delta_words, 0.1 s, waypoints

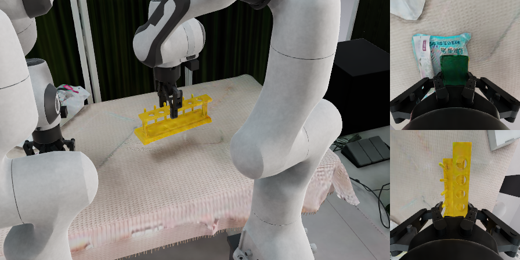R -74 681 1079, 0 100 -1, 50 -1 -86, 61. L -393 791 939, 1 100 0, 100 -1 7, 56. Camera 836, 0 57 82, 100 -1 0

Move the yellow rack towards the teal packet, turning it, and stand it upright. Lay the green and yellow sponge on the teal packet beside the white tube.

R left 50 down 33 near 15 cw 8 close 40 L left 2 down 2 away 3 tipaway 0 open 22
